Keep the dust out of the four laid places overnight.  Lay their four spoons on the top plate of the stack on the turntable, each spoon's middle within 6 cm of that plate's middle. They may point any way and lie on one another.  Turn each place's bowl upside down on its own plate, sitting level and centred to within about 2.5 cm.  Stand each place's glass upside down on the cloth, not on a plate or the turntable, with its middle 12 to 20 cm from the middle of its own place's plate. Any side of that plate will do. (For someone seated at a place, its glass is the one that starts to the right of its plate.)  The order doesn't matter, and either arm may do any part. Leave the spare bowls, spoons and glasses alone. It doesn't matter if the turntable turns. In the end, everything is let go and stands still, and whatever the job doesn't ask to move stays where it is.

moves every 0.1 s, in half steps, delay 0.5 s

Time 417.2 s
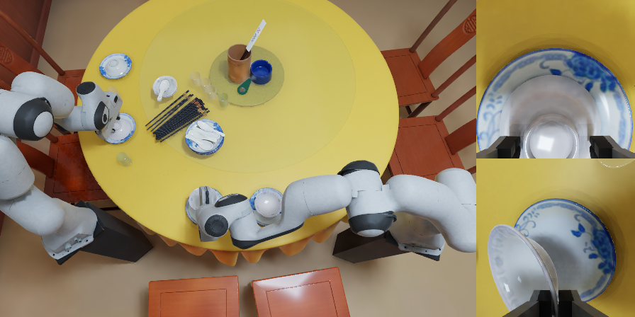C567 R464794317474589537504539408005e589710306 L359805419499600501520499598055e355663350

R494502500
R494502500
R494502500
R494502500
R494502500
R494502500
R494502500
R494502500
R494502500
R497502500
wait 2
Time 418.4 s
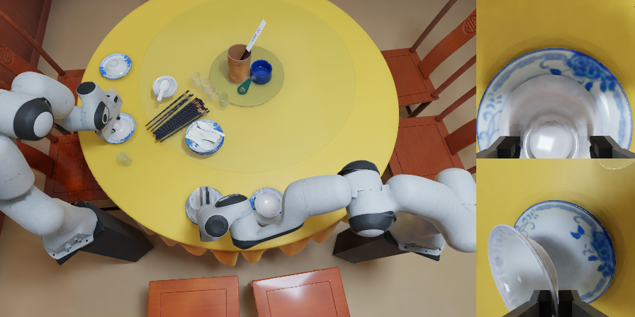C567 R464794317474589537504539408005e589710306 L359804419499600502521499598055e355663350

hold
hold
L501488499
L504474499499502499500
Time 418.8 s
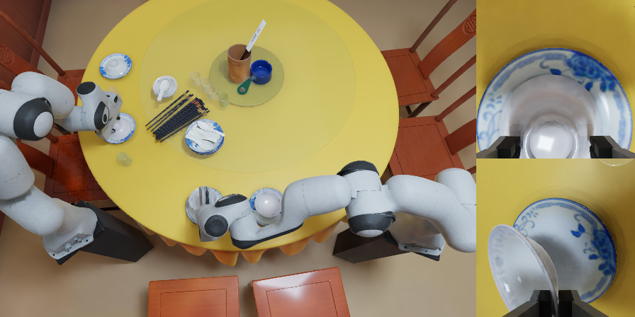C567 R463795317474589537504539408005e589711306 L359804419499600502521499598055e355663350

R503490497501504501495 L518450487500508494500
R504482496503508503495 L529430478500514492500
R507480496503510503495 L531428474501516490500
R515466493506516506495 L538426461500522489500
R523454491509522508495 L543428453501524487500
R531442491511528511495 L550430446501528487500
R535448495513524507495 L542446454503522489500
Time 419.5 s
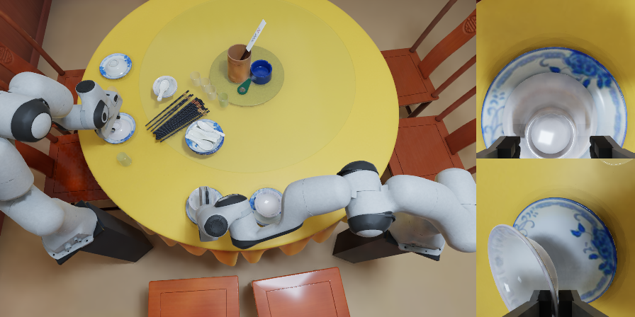C567 R463795317474589537503539408005e589711306 L360802419500600501522499598055e354661347

R552436495513532510495 L559438443503528486500
R565426493514540514495 L574426432504534482500
R578414492517546520495 L592414419504538479500
R586404489517550522495 L602404412505540474500
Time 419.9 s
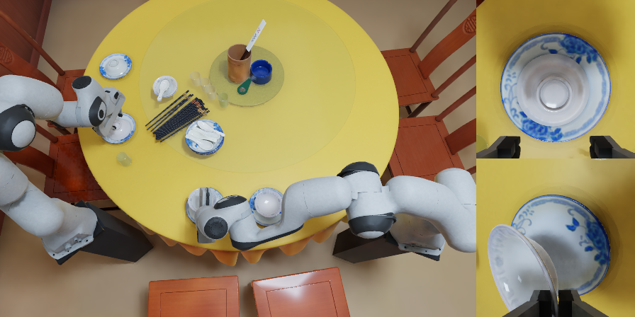C567 R462793315472589537497538408005e589711305 L366793416505600501529498596055e350657340

R593400487517550525495 L605402409507542473500
R599400490515550528495 L602402409507542473500
R595412494513544527495 L588414418508538477500
R592424500513538524495 L573426428508532480500
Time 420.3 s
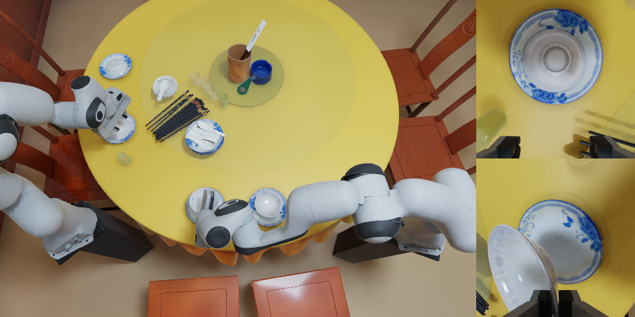C567 R464786313471585544481540410005e591705302 L375784409512599500542495591055e346652330

R585434504512534522495 L563438438507528482500
R572452509510526515495 L542458454505520486500
R575444506510530521495 L556450448505524483505
R582432502510534527495 L573438437507530482505
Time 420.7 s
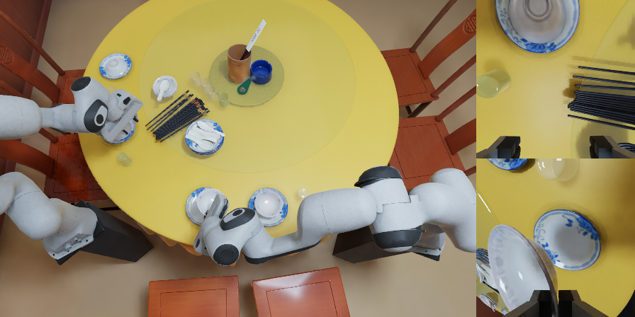C567 R471772308471578556453540421005e597692294 L394769396525597498561486578055e337649316

R589418497512538534495 L594424424508536477500
R595408492513540538495 L603414416510538476500
R597402492512540542495 L608410418510538473500
R599404493511538544495 L608410421510538473500
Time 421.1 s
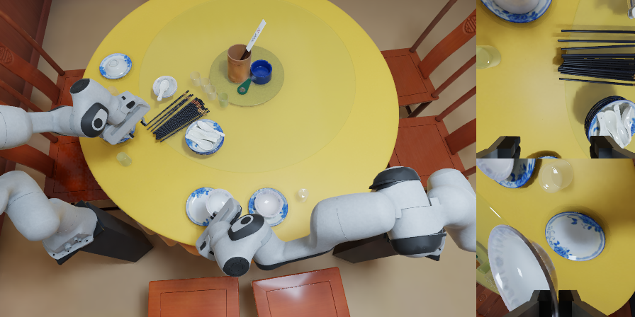C567 R478763305471572563438536431005e603683290 L404760387533594496570478568055e331649308

R599406496511536544495 L608412423510538473500e488502486
R599408499509536545495 L609414425510538473500e498500493
R596410499508534547495 L611416426510538473500
R595410500509532548495 L612416428510536473500
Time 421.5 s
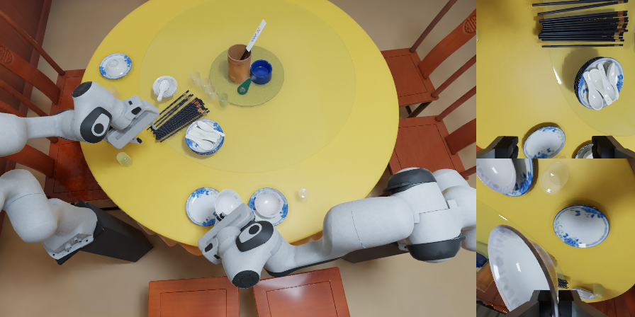C567 R485753302471565571421526444005e609677287 L418750376542590492578468554058e326649304

R592410500508530549495 L615418428510536473500
R592410500508528549495 L615420428508536472500
R583420503506524545495 L607432439508532474500
R576430507506520540495 L597444449507528479500
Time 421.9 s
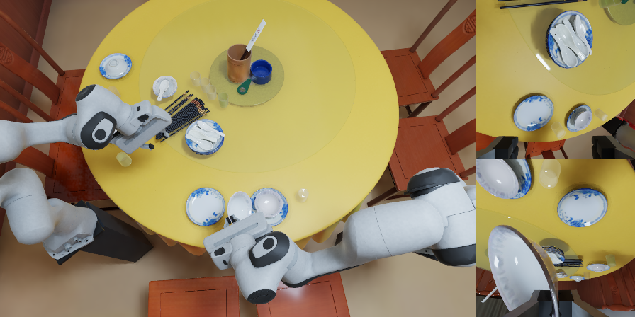C567 R494740298471555578409508460005e617669284 L434737363553584487581455537058e322650302

R569438512506518537495 L590456459507524482500
R558456515505512527495 L572472475504516487500
R555458515505512527495 L572472475504516487500
R555454515505512530495 L575470472505516486500
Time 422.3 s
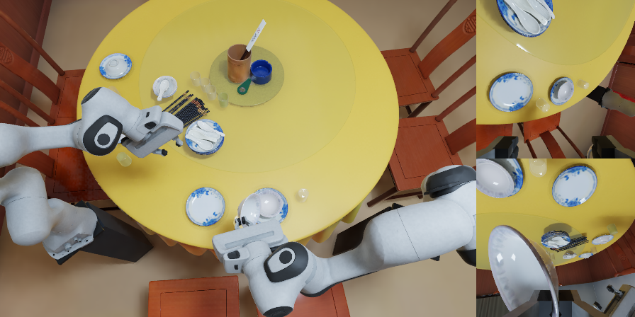C567 R502727295470546584405485474005e625663284 L450723350562576479579441519058e322650303

R557448513505512532495 L583462463505520483500
R553456512505510527495 L570472471505516486500
R553454512503508525495 L575470469505516486500
R553452512503510528495 L577470469504516484500
